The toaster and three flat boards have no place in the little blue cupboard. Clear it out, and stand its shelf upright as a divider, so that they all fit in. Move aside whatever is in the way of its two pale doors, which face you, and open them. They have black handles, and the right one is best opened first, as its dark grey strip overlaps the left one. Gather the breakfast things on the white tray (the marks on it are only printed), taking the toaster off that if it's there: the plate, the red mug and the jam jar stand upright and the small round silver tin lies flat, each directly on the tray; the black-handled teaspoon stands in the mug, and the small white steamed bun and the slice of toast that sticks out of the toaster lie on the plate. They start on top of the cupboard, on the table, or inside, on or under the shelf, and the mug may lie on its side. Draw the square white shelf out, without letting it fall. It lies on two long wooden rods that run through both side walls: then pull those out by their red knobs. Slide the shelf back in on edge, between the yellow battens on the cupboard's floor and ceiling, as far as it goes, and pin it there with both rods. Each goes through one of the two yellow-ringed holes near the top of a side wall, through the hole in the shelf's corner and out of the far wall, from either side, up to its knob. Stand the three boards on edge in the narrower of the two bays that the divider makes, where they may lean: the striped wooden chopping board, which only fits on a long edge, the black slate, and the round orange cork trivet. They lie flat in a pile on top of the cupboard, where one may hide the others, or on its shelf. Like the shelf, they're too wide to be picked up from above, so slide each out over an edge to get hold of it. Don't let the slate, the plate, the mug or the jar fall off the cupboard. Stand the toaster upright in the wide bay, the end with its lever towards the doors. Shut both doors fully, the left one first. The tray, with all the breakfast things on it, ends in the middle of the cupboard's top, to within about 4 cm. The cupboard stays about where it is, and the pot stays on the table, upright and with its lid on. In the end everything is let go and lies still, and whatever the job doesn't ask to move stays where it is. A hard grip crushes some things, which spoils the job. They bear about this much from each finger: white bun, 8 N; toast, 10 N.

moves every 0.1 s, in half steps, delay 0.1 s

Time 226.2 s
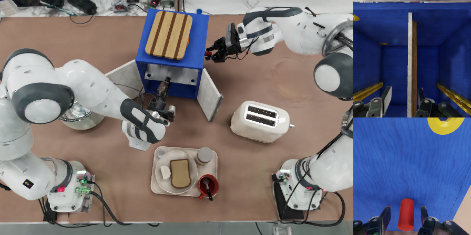C570 R540728423419557511514500599049e617614329 L492724383536500593501600499043e416615315

L520512524502504504500
L522510520502506502500
L522510518502506502500
L522512518502506502500
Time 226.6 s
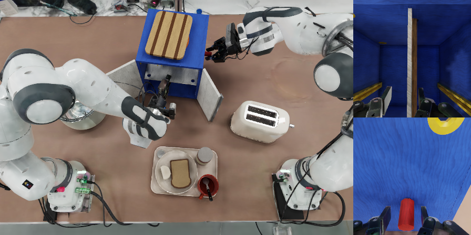C570 R540728423419557511514500599049e617614329 L493724386535500593501600499043e416615315

L520512518502506502500
L518514514502504504500
L516514512502504504500e512514508
L514516508502504504500
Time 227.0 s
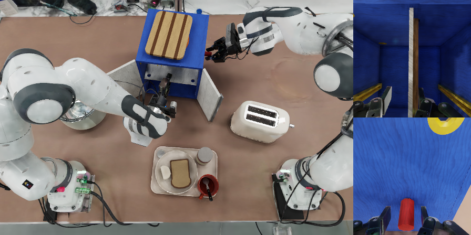C570 R540728423419557511514500599049e617614329 L493723387536501593501600499043e416615315

L514514508502504504500
L512514506502504502460
L512514506502504502460
L510514506502504502460
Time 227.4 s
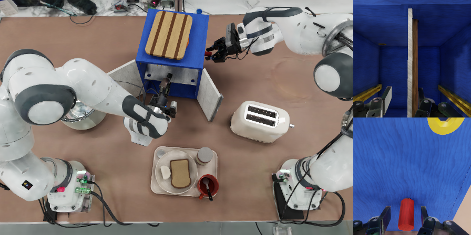C570 R540728423419557511514500599049e617614329 L494723388536500593501600500027e417615315

L508514506502502502474
L508512504502502502489
L506510502500500500494
L504508500500500502494
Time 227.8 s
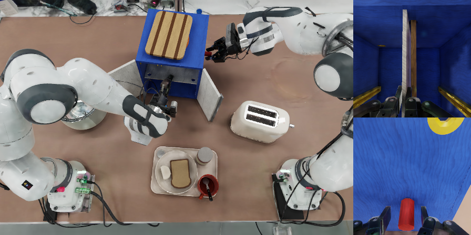C570 R540728423419557511514500599049e617614329 L495724388538500593500600500006e417616316

L502506498500500502494
L502506498
L502506498
L502504498
L502504498
L502502498
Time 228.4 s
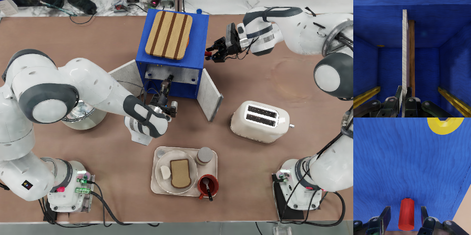C570 R540728423419557511514500599049e617614329 L495725389537500593500600500007e417616316

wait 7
R500500502500500500460 L502478494502500516494
R500500502500500500460 L500456490506500534494
R500500502500500500460 L500434484505500546494
R500500500500500500466 L498412480505500554494
